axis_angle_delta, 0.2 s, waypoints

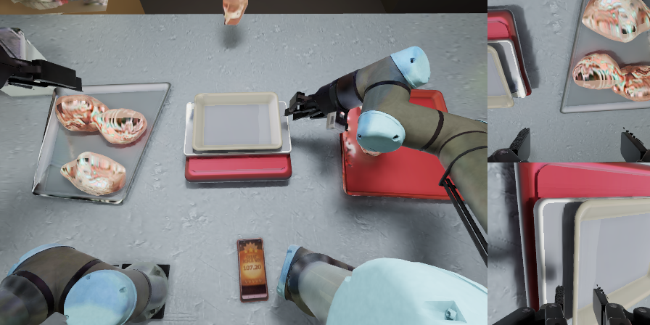R 480 -143 186, 22 56 -80, -3 82 57, 31. L 373 340 430, 49 -1 -87, 3 100 1, 87. Camera 80 -11 767, 39 1 -92, 1 -100 -1

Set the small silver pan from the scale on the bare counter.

right position: 0.8 2.1 -2.9; rotation: -0.07 0.08 0.99 0.4; gripper: 3.0
left gripper: 8.8
